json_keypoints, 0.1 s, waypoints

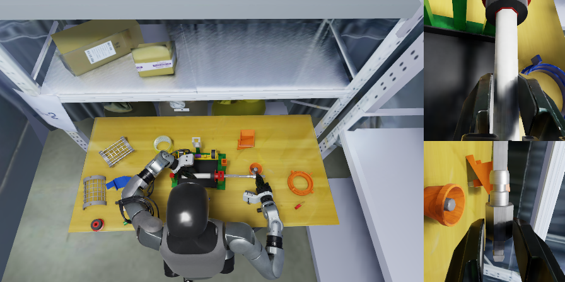R 256 -260 129, 94 18 -29, 28 9 96, 22. L 272 18 104, -21 -76 -61, -96 6 26, 21. Camera -82 -38 1116, 46 -2 -89, 0 -100 2
{"right": {"points": [143.2, -280.8, 163.4, 250.4, -261.5, 108.9, 262.0, -257.9, 149.0]}, "left": {"points": [297.2, 109.4, 176.5, 251.8, 18.8, 109.0, 291.3, 16.4, 98.2]}}

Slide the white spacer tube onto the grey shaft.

{"right": {"points": [145.1, -249.7, 161.2, 255.2, -229.2, 117.1, 260.7, -227.4, 136.2]}, "left": {"points": [297.6, 109.9, 176.0, 253.5, 19.0, 108.7, 289.8, 16.4, 98.8]}}
